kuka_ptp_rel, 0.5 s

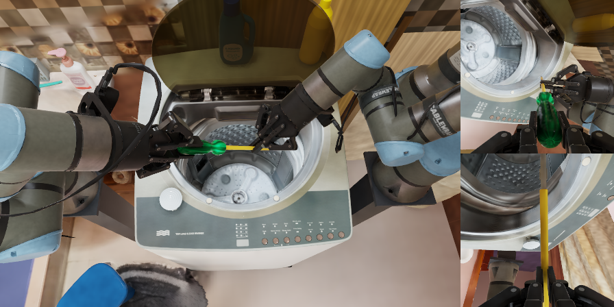R joints 6 -74 -153 4 104 -193, 28 -51 173, -31 65 -69, -90 -43 1, 8. L joints -173 -51 -137 -40 101 -110, -34 80 314, 29 -63 -72, 41 -59 69, 27. Camera -274 5 824, 40 1 -92, -3 -100 -2

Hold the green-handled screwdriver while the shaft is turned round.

R: PTP_REL {A1 0.11, A2 0.09, A3 0.63, A4 -0.40, A5 -0.02, A6 0.07}
R: GRIP(0.0)
L: GRIP(0.0)
